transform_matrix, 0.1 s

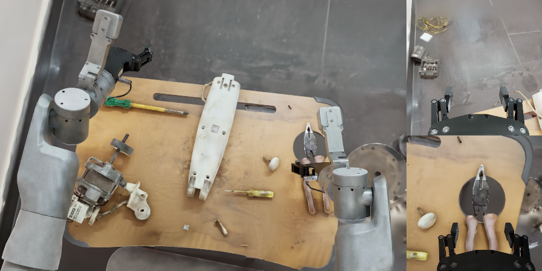R 435 -204 39, 39 11 -92, 27 -96 0, 69. L 572 227 173, 81 -12 -57, -14 -99 2, 69. Camera 150 -12 1222, 25 5 -97, 20 -98 0
right matrix: 0.883 0.267 0.387 0.435 0.243 -0.964 0.111 -0.204 0.402 -0.004 -0.916 0.039; gripper: 0.069
left matrix: 0.566 -0.138 0.813 0.572 -0.065 -0.990 -0.122 0.227 0.822 0.016 -0.570 0.173; gripper: 0.069

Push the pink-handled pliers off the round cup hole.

right matrix: 0.882 0.268 0.388 0.439 0.244 -0.963 0.111 -0.202 0.404 -0.003 -0.915 0.032
